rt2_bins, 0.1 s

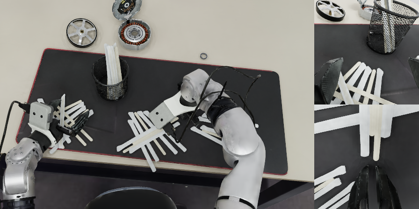R 345 -153 16, -2 5 -100, 88 47 1, 9. L 364 128 64, 77 -58 -26, -54 -82 22, 82. Camera 0 1 861, 41 -9 -91, -10 -99 6

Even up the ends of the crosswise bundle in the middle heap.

0 126 131 128 128 128 127 228 128 128 128 128 128 128 0
